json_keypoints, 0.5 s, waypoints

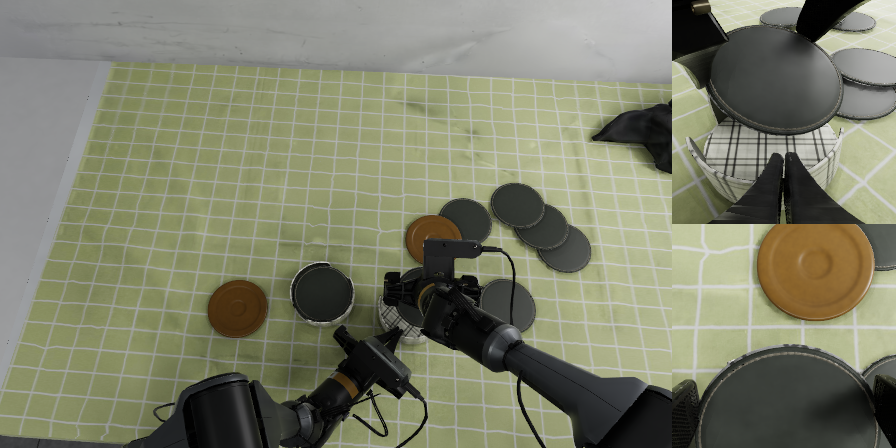R 317 -101 76, 50 -1 -87, 0 -100 1, 95. L 233 -54 45, 71 -61 -35, -65 -76 1, 0. Camera 17 44 931, 43 1 -90, 5 -100 1
{"right": {"points": [256.7, -99.2, 179.9, 317.0, -43.2, 75.4, 316.5, -158.3, 76.7]}, "left": {"points": [148.5, 19.9, 87.6, 226.9, -61.1, 45.3, 239.9, -46.0, 45.2]}}

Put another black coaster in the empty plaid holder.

{"right": {"points": [262.7, -95.9, 187.9, 325.2, -40.7, 85.5, 327.1, -150.9, 86.6]}, "left": {"points": [144.3, 23.5, 70.7, 219.0, -54.4, 17.2, 232.1, -39.3, 17.5]}}
